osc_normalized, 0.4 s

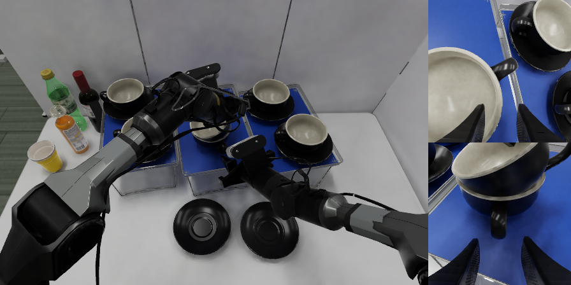R 389 -33 175, 76 47 -45, 53 -85 0, 36. L 454 -16 255, 53 -33 -78, -5 -93 35, 28. Camera 1 8 732, 61 0 -79, 0 -100 0

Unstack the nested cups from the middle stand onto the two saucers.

[0.002, 0.001, -0.002, 0.002, 0.003, 0.002, 0.28, 0.002, 0.001, 0.001, 0.000, -0.003, -0.001, 0.43]
